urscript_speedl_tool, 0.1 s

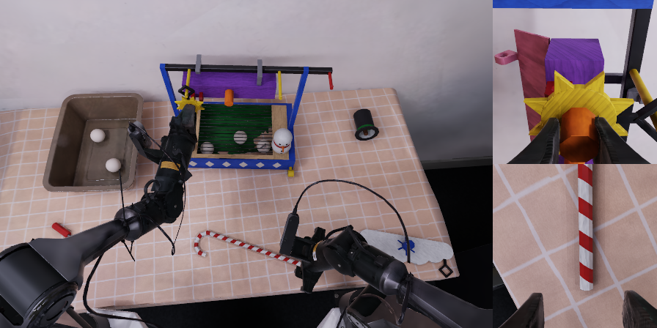R 149 794 121, -16 98 5, 31 0 95, 42. L -118 600 414, 17 0 99, 0 -100 0, 19. Camera 856, 2 90 43, 100 -2 0

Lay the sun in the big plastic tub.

speedl(in_tool([0.000, 0.000, 0.000, 0.00, 0.00, 0.00]), a=5) # right
rq_move(149) # right
speedl(in_tool([-0.012, 0.002, -0.085, 0.00, 0.00, 0.00]), a=5) # left
rq_move(238) # left
